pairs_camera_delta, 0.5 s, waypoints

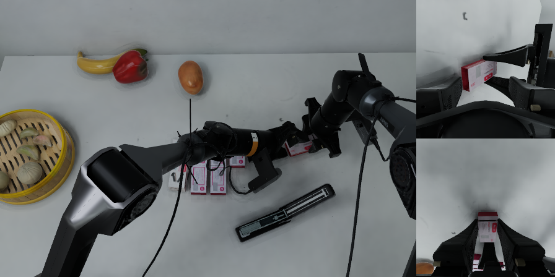R 244 7 887, -12 46 88, 28 86 -42, 36. L 195 16 860, 82 4 58, 52 -49 -70, 65. Camera 830, -3 -43 -90

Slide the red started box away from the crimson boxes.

R: position x=+5 y=-2 z=+1 rotation rx=+0.0 ry=+0.3 rz=+0.2 grip=-3 | L: position x=-7 y=-5 z=-4 rotation rx=-35.9 ry=-0.8 rz=-25.3 grip=+1
